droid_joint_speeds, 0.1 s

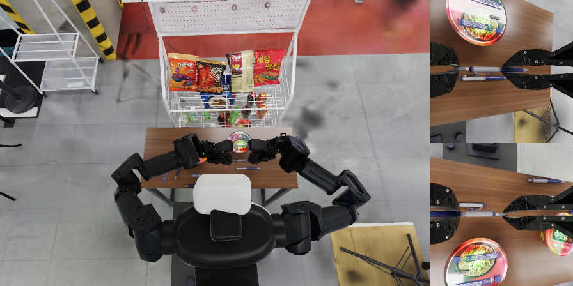R joints -26 -61 41 -128 -4 50 65, 354 -172 114, 1 44 -90, 100 -3 0, 8. L joints -53 31 -69 -116 29 62 -34, 357 -70 106, -1 -58 -82, -100 3 0, 5. Camera -11 23 1354, 35 -1 -94, -6 -100 -1

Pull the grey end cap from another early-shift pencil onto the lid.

[0.00, 0.00, 0.00, 0.00, 0.00, 0.00, 0.00, 1.00, 0.00, 0.06, 0.00, -0.02, 0.00, -0.04, -0.02, 1.00]
